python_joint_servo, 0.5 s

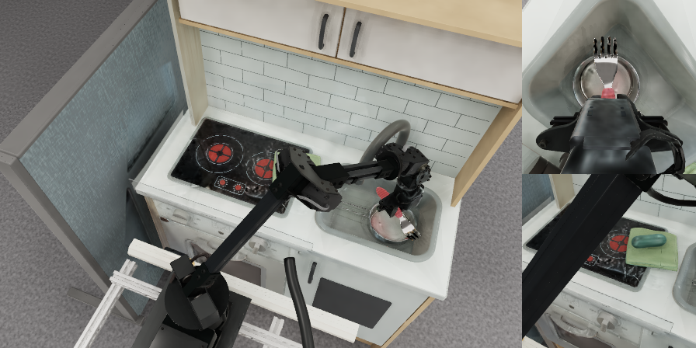R joints -36 46 -20 1 66 94, 347 -270 72, -1 0 -100, -74 67 0, 18. Camera -183 -186 859, 52 21 -82, 38 -92 0
arm.servo_j([-0.634, 0.796, -0.347, 0.009, 1.150, 1.640])
arm.gripper.move(0.018)

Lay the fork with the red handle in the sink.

arm.servo_j([-0.637, 0.856, -0.353, 0.013, 1.090, 1.650])
arm.gripper.move(0.004)
